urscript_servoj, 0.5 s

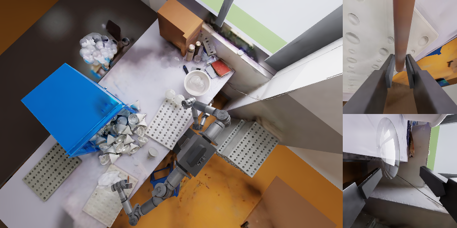R joints -38 96 -52 -107 86 127 137, 123 -520 28, 23 -94 -24, 6 -23 97, 61. L joints 41 14 -41 -104 -78 112 23, 250 720 84, -27 18 -95, -72 -69 7, 16. Camera 288 -30 1511, 7 -8 -99, -76 -65 0
servoj([-0.6563, 1.6724, -0.9106, -1.8736, 1.5017, 2.2131, 2.3997]) # right
rq_move(59) # right
servoj([0.7194, 0.2524, -0.7220, -1.8151, -1.3577, 1.9529, 0.3961]) # left
rq_move(204) # left

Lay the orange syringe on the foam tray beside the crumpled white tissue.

servoj([-0.6267, 1.6500, -0.9696, -1.8820, 1.4683, 2.1533, 2.3650]) # right
rq_move(255) # right
servoj([0.7995, 0.1716, -0.6864, -1.6488, -1.2956, 1.7744, 0.6566]) # left
rq_move(255) # left
